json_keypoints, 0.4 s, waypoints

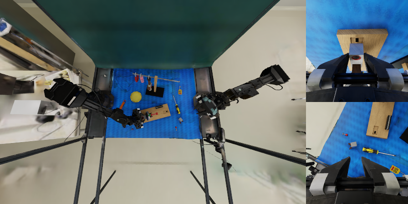R -101 -281 237, -30 44 -85, 89 46 -7, 25. L -144 88 60, 10 -42 -90, 97 25 0, 30. Camera -158 7 802, 20 0 -98, 1 -100 0
{"right": {"points": [-65.3, -334.1, 339.0, -121.0, -291.6, 238.9, -80.9, -270.8, 235.7]}, "left": {"points": [-156.3, 137.8, 167.9, -119.8, 93.9, 59.5, -168.1, 81.5, 59.7]}}

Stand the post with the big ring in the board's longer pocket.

{"right": {"points": [-65.2, -334.1, 338.9, -121.2, -291.9, 238.8, -80.3, -270.7, 235.5]}, "left": {"points": [-155.2, 136.9, 155.7, -123.7, 91.1, 47.8, -159.1, 81.4, 47.8]}}
